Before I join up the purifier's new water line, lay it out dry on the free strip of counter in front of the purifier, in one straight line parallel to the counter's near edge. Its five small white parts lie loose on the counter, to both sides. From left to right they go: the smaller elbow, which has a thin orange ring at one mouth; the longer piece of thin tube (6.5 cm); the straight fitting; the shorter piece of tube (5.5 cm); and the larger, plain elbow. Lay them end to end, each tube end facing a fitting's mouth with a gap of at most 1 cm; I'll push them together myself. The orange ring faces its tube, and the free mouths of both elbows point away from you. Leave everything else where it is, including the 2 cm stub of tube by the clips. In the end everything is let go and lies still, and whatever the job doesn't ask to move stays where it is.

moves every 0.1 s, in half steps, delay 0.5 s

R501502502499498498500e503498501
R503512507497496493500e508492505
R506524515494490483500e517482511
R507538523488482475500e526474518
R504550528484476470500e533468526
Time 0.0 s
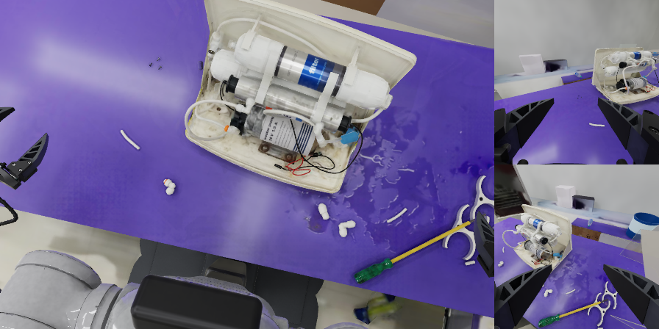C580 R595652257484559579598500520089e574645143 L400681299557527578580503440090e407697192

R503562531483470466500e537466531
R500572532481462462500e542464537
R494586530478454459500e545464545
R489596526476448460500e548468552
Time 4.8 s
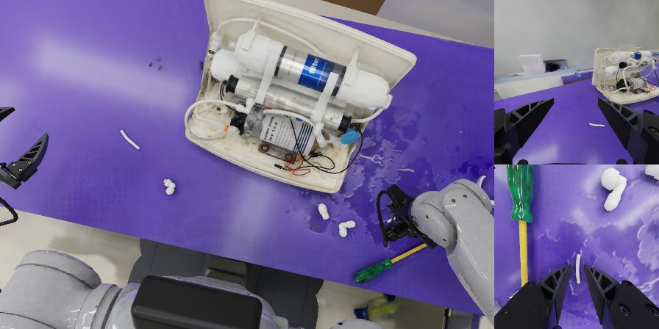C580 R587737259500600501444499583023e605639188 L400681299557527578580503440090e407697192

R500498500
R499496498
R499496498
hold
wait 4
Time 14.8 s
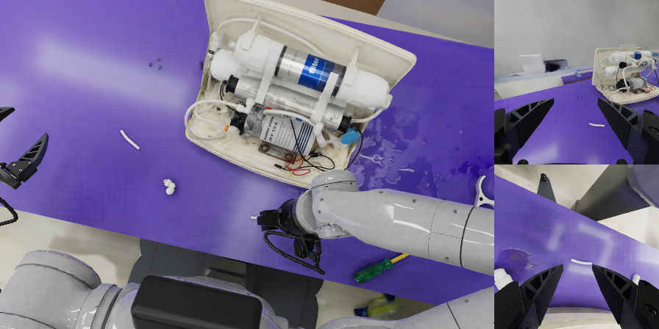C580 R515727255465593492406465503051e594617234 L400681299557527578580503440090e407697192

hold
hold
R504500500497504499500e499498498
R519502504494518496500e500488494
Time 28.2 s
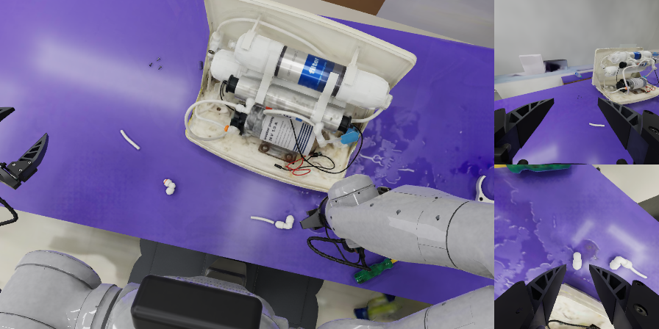C580 R543729262499600505406500465039e575593238 L400681299557527578580503440090e407697192

R501516502
R501512502
R499510503
R499506503500498500494
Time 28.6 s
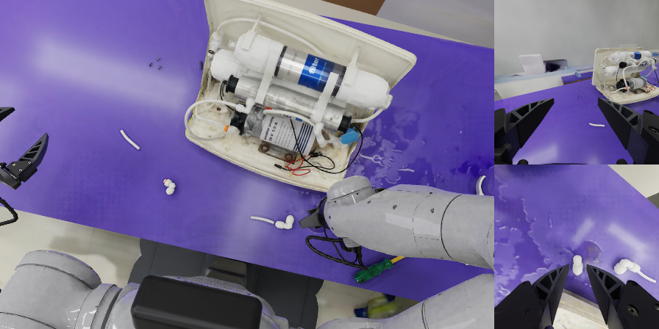C580 R543733262498600505406500466031e576597242 L400681299557527578580503440090e407697192

R499502503500498500494
R501500502500500500488
R500500500500500500488
R500502500500500500488
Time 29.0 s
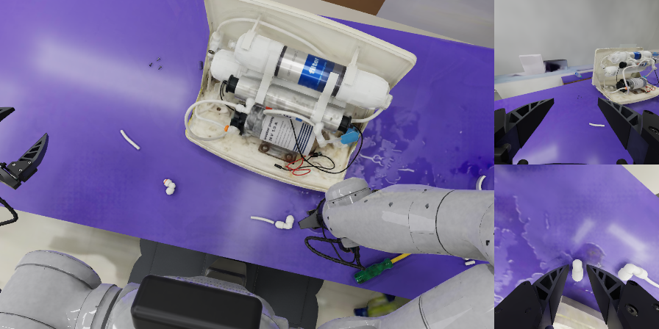C580 R543736261498600505406500466031e576600245 L400681299557527578580503440090e407697192

R500502500500500500493
R500500500500500500494
R500500500500500500494
R500466500500500500504
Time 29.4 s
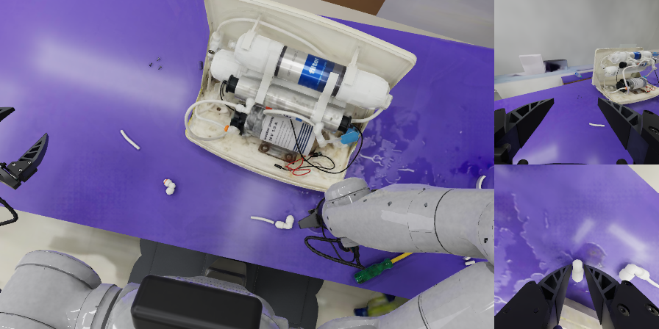C580 R543737262498600505406500466018e576600245 L400681299557527578580503440090e407697192

R500430500
R499448503
R499482503
hold
hold
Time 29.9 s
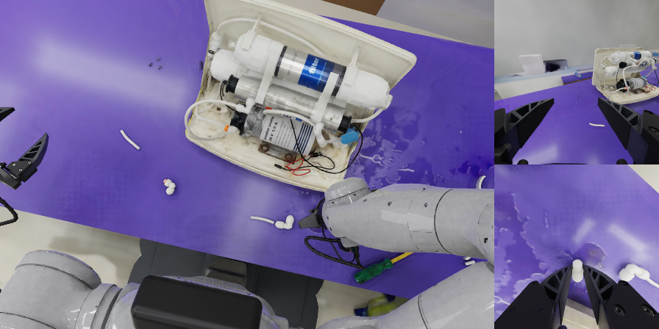C580 R543735262499600504406500466017e576598243 L400681299557527578580503440090e407697192

hold
R463494497496486506500e480494514
R392488486491462516500e439484541
R374488478489456517500e426484548
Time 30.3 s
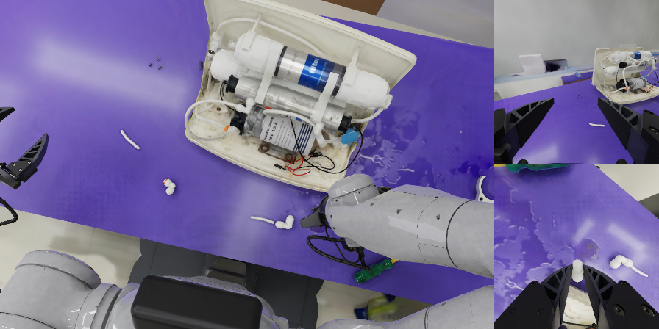C580 R543728262499600505406500466017e573593239 L400681299557527578580503440090e407697192

R432494484495474508500e457494527
R483498494498492501500
hold
hold
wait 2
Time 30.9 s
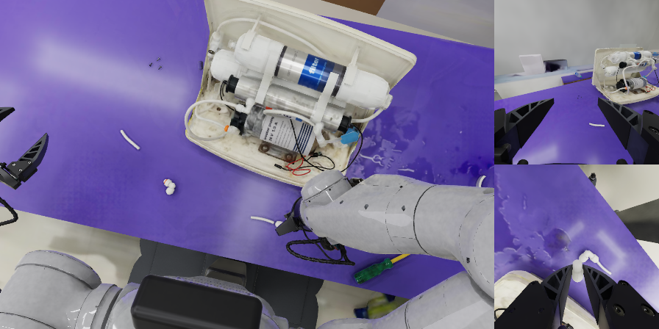C580 R526726259489599498415490448017e566591244 L400681299557527578580503440090e407697192

R491500505502490499500e490500508
R467502515505464496500e461500526
R429504521510434492500e425504546
R394506513510416492500e399510556
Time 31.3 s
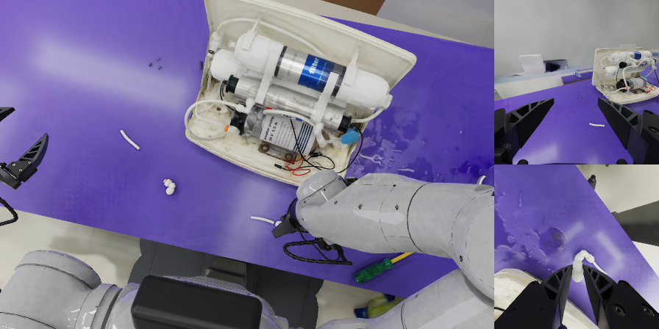C580 R524726259489599497416489446017e563591246 L400681299557527578580503440090e407697192

R372510496509412495500e392518552
R378510483507424497500e403522542
R412508478504450499500e435518525
R461504487500478500500e472508511
R490502497
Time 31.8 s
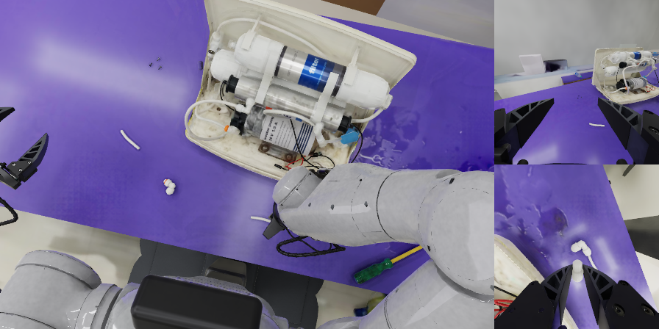C580 R513727262494600500444496417017e553591251 L400681299557527578580503440090e407697192

hold
hold
hold
R501514502500500500490
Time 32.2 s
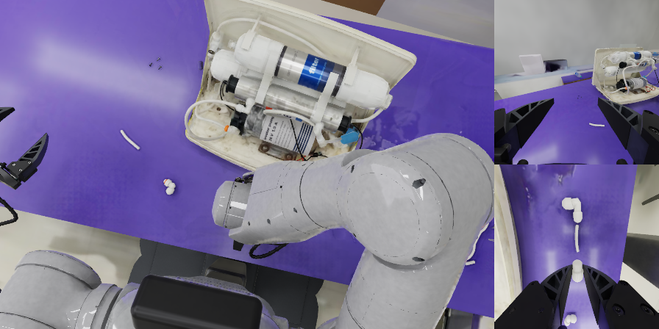C580 R495728259496600501478500402017e539594257 L400681299557527578580503440090e407697192

R503526501500502500504
R502524499
R500522500
R500524500
R500524500
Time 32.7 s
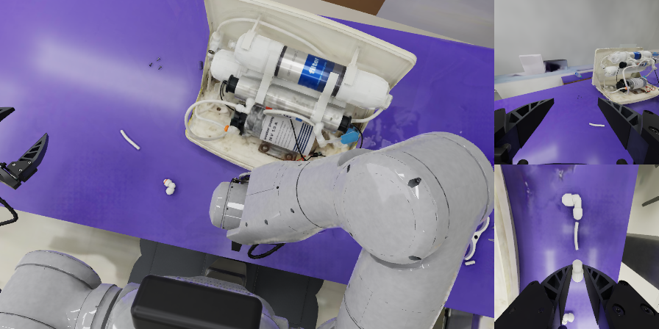C580 R495729259496600501479500402017e538595258 L400681299557527578580503440090e407697192

R500514500
R501508502
R501508502
R501508502
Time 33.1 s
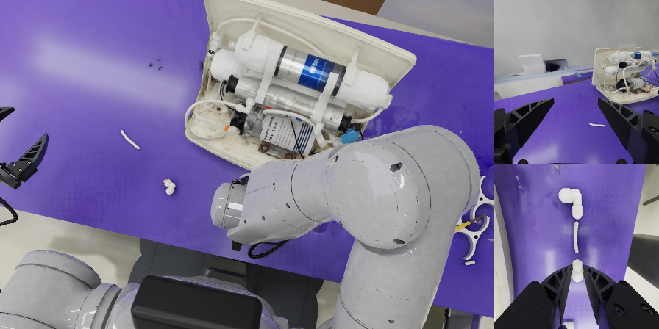C580 R495734259496600501478500402017e537598261 L400681299557527578580503440090e407697192

R499504503
hold
hold
R500500500501500502514
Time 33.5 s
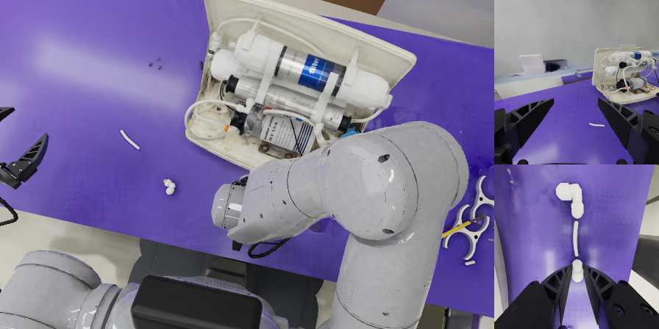C580 R495736258496600500478499403017e536600262 L400681299557527578580503440090e407697192

R500500500501500502510
R502502499500500500505
hold
hold
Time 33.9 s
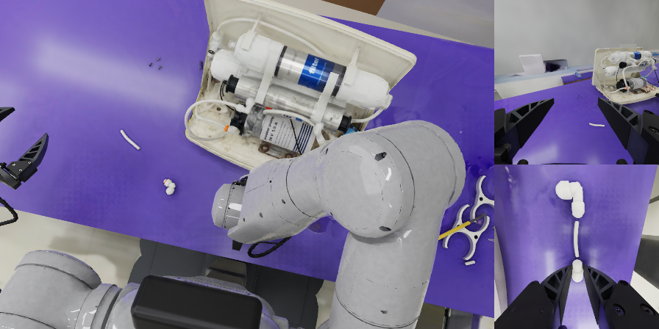C580 R495736259496600500478500403017e536601263 L400681299557527578580503440090e407697192

hold
R500466500500500500514
R500432500500500500514
R496448501503500501508
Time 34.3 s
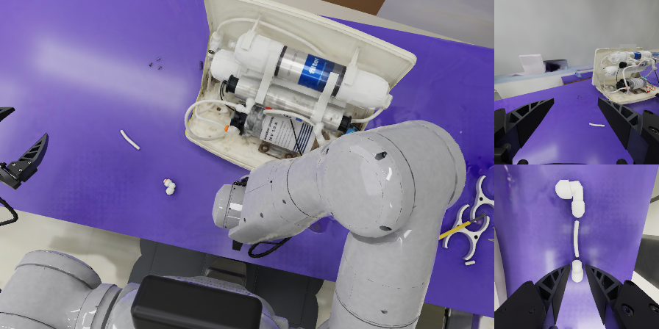C580 R495737259495600501478500402027e536600262 L400681299557527578580503440090e407697192

R496482501
hold
hold
hold
hold
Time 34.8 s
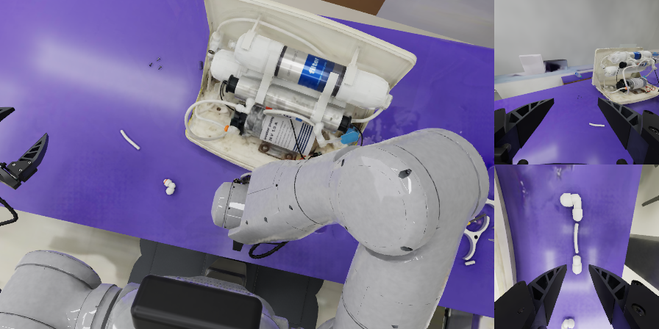C580 R496729259496600501478500403039e538596259 L400681299557527578580503440090e407697192

R526494501497500497500e514494492
R592486501491506487500e548480475
R667478487484514474500e583470455
R691470461477520473500e603468439
R665468439475520480500e597476435
R604478447482516488500e567486451
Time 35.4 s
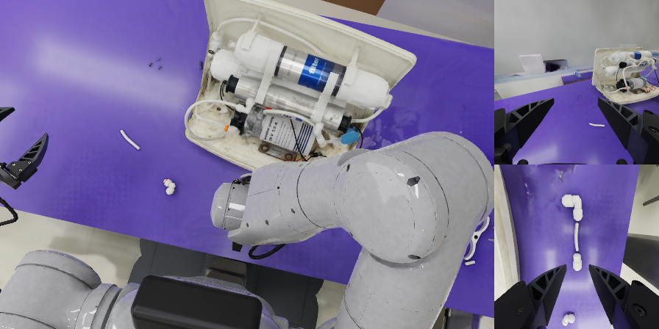C580 R496728259496600501478500402039e540594257 L400681299557527578580503440090e407697192

R541492473492508495500e530496478
R510498494
hold
hold
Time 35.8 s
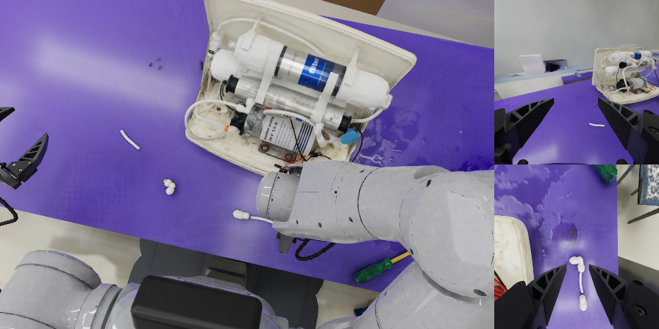C580 R526723253511599488470491405039e554589249 L400681299557527578580503440090e407697192

hold
hold
hold
hold
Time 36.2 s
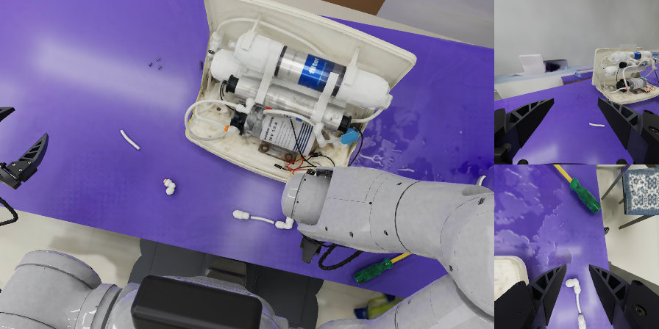C580 R535721248514597481465487407039e561588244 L400681299557527578580503440090e407697192

hold
L501500502e496498501
L504500505501506504500e485494501
L511500511503512507500e470488505
L515500516502518512500e456480508
L519502521503522514500e442474512
L524504523502528516500e434464517
L529510525501532519500e425456522
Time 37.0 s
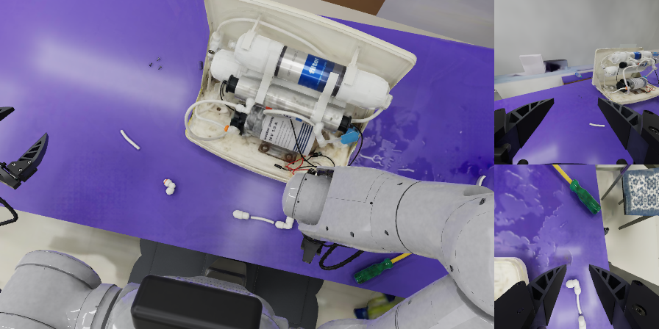C580 R536721248514597481465487407039e561588244 L401681299557527577579505439090e405696193

L535514525502536521500e419446529
L540520525502538521500e417436536
L544528524500542522500e418428544
L548536518497544520500e421420556
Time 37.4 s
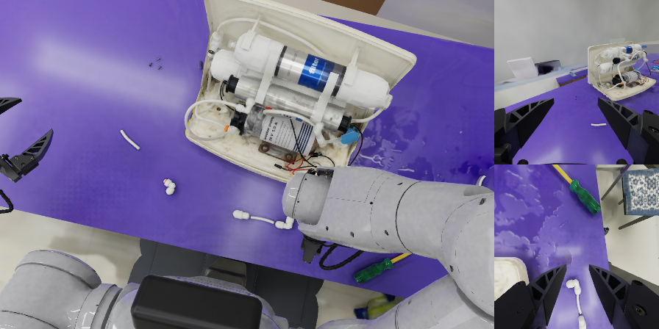C580 R536721248514597481465487407039e561588244 L404681303566531569568513428090e395691195

L548542514495544519500e426414565
L549552509495544519500e436408574
L546558504492546518500e447406585
L542564497488544520500e459406595
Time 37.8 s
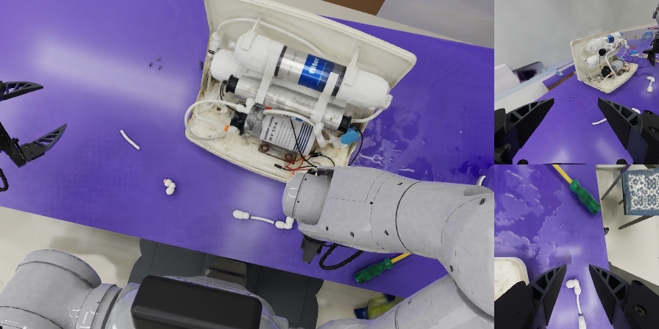C580 R536721248514597481465487407039e561588244 L412684308577539550544524413090e380680202

L536566493488542520500e472406601
L532570488489542517500e487408606
L524572484487540516500e501414609
L516570481487538516500e515422610
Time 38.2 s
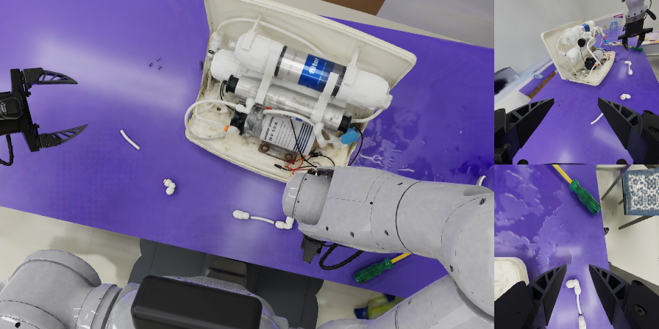C580 R536721248514597481465487407039e561588244 L422692310583550523512526404090e368663216

L512566480488536518500e526432608
L508564477488534518500e538440603
L500554483491532516500e546446598
L500546489494530513500e552458589
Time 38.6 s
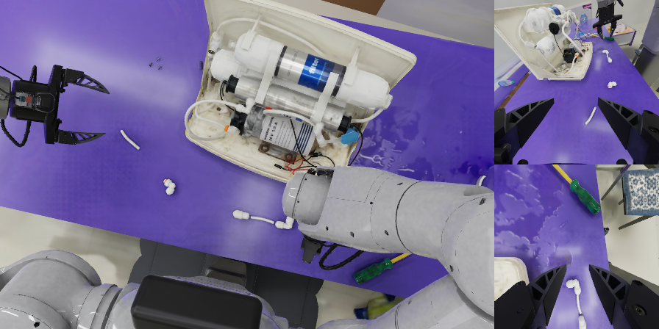C580 R536721248514597481465487407039e561588244 L429705309580559496481519404090e364646236

L497544486492528514500e555468582
L496538489494526511500e556474573
L497532493495522510500e552482562
L495528493495518508500e547486549
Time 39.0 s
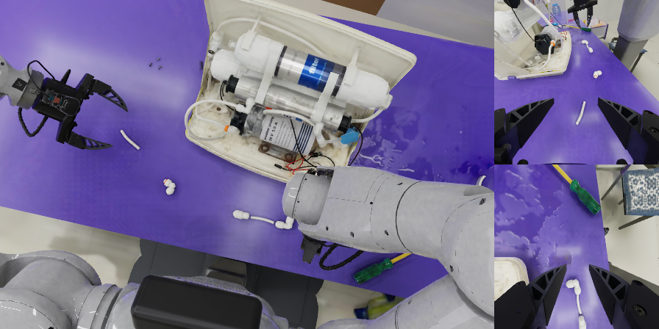C580 R536721248514597481465487407039e561588244 L431716305570566473456510411090e370633256

L498520494496514506500e538492539
L497516497498510505500e530494527
L499508498499506503500e517496515
L497504499e507498506
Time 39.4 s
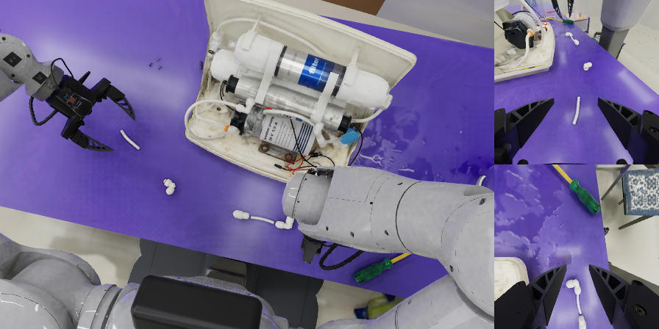C580 R536721248514597481465487407039e561588244 L431724303559569459440504420090e380627270

hold
hold
hold
hold
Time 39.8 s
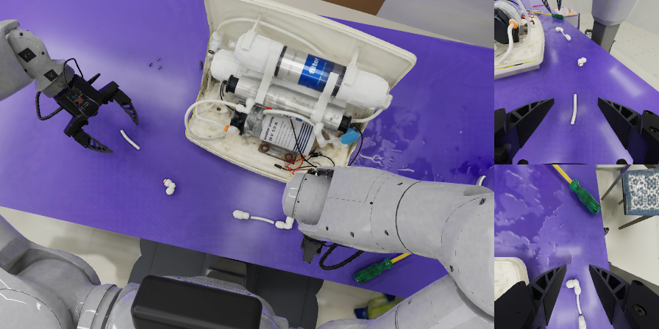C580 R536721248514597481465487407039e561588244 L431726302554570454434501425090e386626276

L500504500500500500460
L501506502500502500460
L501508502500502500460
L503508501500500500465e492512497
L503508501500500500477e489514494
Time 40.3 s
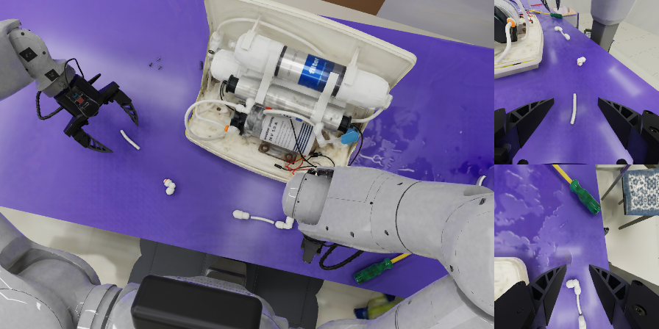C580 R536721248514597481465487407039e561588244 L430726302554570453434500425090e387626277

L500506500500500500490
L498506501
L499508503
L501508502
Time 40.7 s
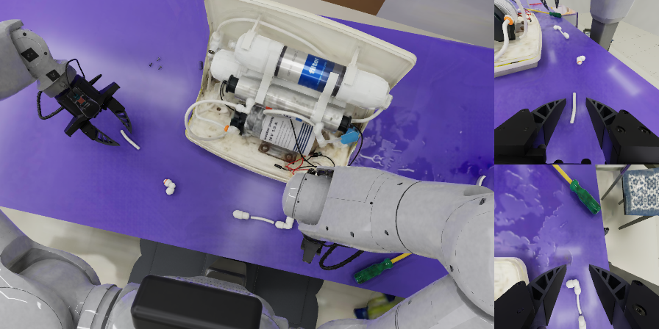C580 R536721248514597481465487407039e561588244 L430728303553570453434500425033e387627277

L503506501
L501506502
L501506504
L501508504
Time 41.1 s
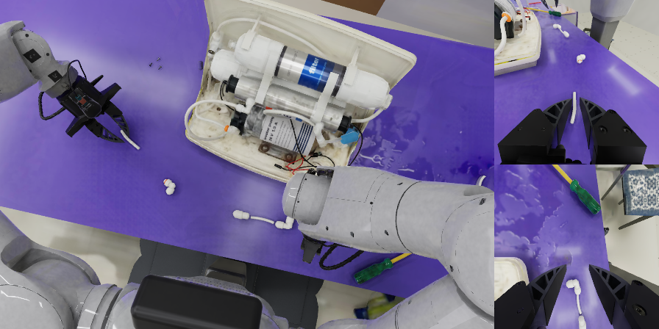C580 R536721248514597481465487407039e561588244 L430729302553570453434500425023e386629277

L503508503
L503506501
L503506501
L501506504
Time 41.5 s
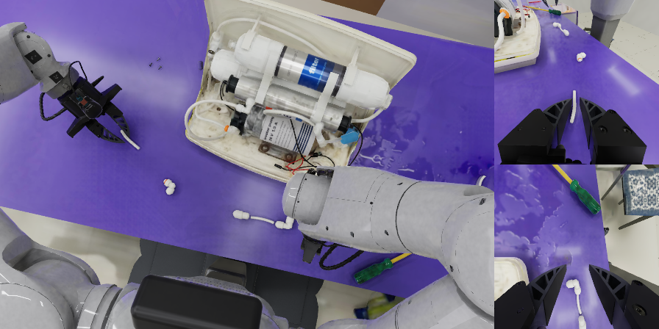C580 R536721248514597481465487407039e561588244 L430731303553570453434500425023e387629278

L501508504502502499500
L501504502e497510497
L503504501e495510498
L500506500
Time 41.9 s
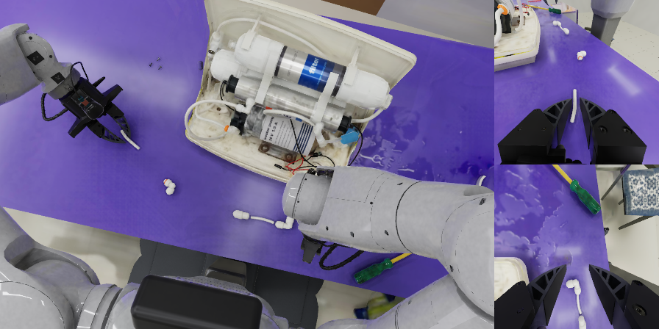C580 R536721248514597481465487407039e561588244 L430732303553570453434500425023e387630278

L500508500
L500508500
L501506502
L501506502
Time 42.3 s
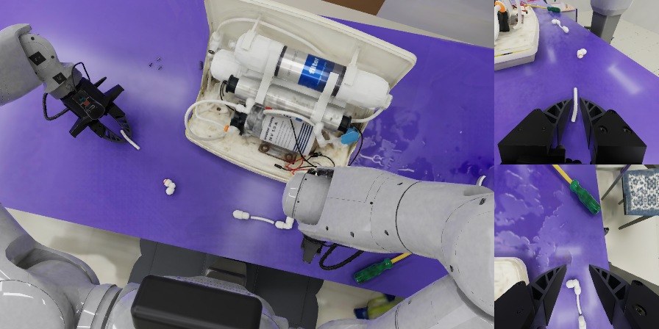C580 R536721248514597481465487407039e561588244 L431733303553570453433501426023e388632279

L503506501
L503508501
L501508502
L501506502
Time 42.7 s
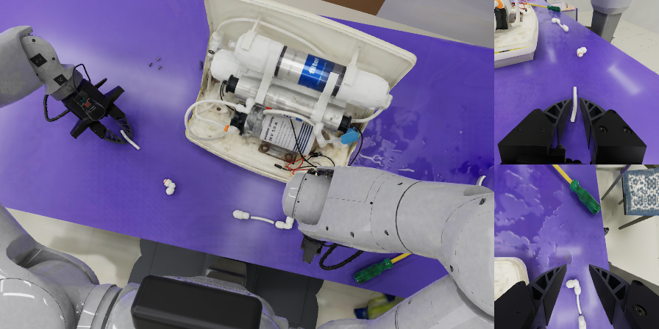C580 R536721248514597481465487407039e561588244 L430735303553570453433500426023e387633279

L500500500
hold
L500498500
hold
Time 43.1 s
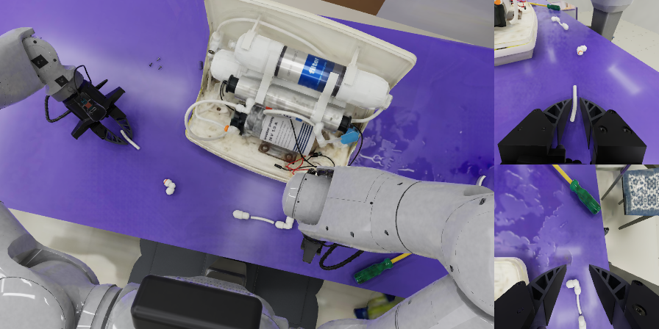C580 R536721248514597481465487407039e561588244 L430736303553570453433501426023e388633279

hold
L500500500
L500500500500500500494
L500500500500500500494
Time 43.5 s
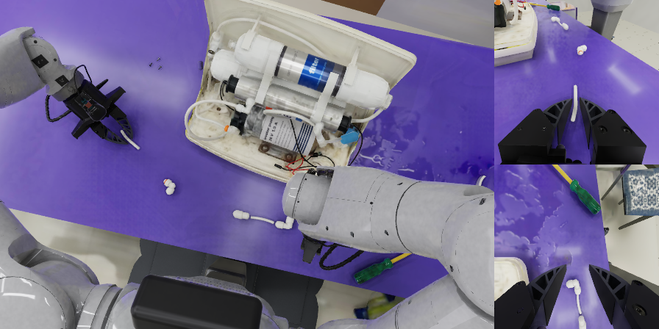C580 R536721248514597481465487407039e561588244 L430736303553570453433500426023e388633279

L500500500500500500489
L500500500500500500490
L500500500500500500492
L500500500500500500495
L500500500500500500495
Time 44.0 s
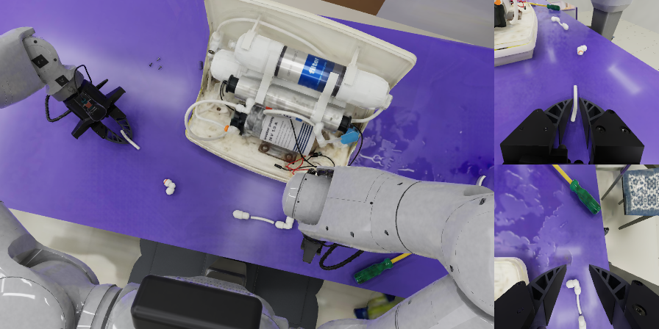C580 R536721248514597481465487407039e561588244 L430736303553570453433500426018e388633279

L500500500500500500495
L500500500500500500495
L500462500500500500504
L500426500
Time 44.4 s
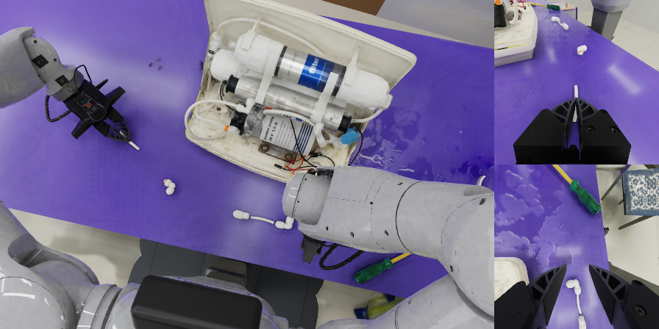C580 R536721248514597481465487407039e561588244 L430736303553570453433500426007e388633279

L503440507
L503476507
hold
hold
hold
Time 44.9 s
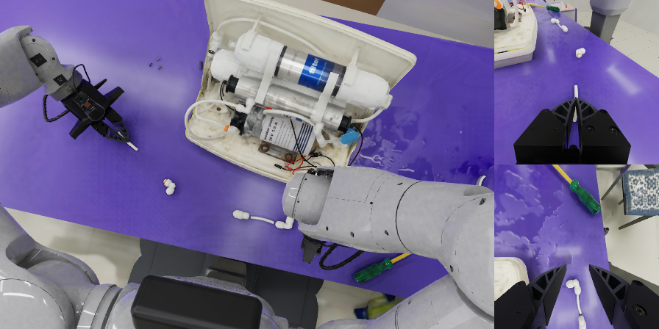C580 R536721248514597481465487407039e561588244 L430729302552570452433499426007e387631278

hold
L510502494499498498500e501500502
L538506477495494493500e499498498
L570508454489486489500e497498497
